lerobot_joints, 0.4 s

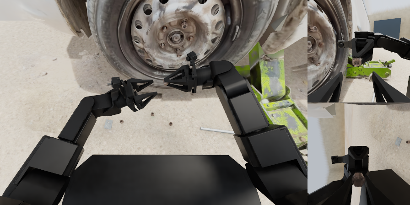R joints -19 14 18 -94 -94 -18 74, 518 -25 391, 2 97 -25, 7 -25 -97, 20. L joints 13 -17 -18 79 14 -61 21, 502 31 375, 25 -93 26, -97 -26 -1, 50. Torso joints 328. Base. Camera 220 25 761, 50 0 -87, 0 -100 0
{"right_j1.pos": -19.0, "right_j2.pos": 14.3, "right_j3.pos": 18.5, "right_j4.pos": -94.2, "right_j5.pos": -93.9, "right_j6.pos": -18.0, "right_j7.pos": 74.5, "right_grip.pos": 20, "left_j1.pos": 13.2, "left_j2.pos": -16.9, "left_j3.pos": -17.8, "left_j4.pos": 79.2, "left_j5.pos": 14.3, "left_j6.pos": -61.2, "left_j7.pos": 21.1, "left_grip.pos": 50, "t1.pos": 327.7, "forward.pos": 0.0, "left.pos": 0.0, "turn_left.pos": 0.0}

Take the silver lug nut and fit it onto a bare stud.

{"right_j1.pos": -18.8, "right_j2.pos": 14.4, "right_j3.pos": 18.5, "right_j4.pos": -94.4, "right_j5.pos": -94.0, "right_j6.pos": -18.0, "right_j7.pos": 74.4, "right_grip.pos": 8, "left_j1.pos": 13.6, "left_j2.pos": -16.0, "left_j3.pos": -17.8, "left_j4.pos": 79.1, "left_j5.pos": 14.5, "left_j6.pos": -60.5, "left_j7.pos": 19.8, "left_grip.pos": 50, "t1.pos": 327.7, "forward.pos": 0.0, "left.pos": -0.1, "turn_left.pos": 0.0}
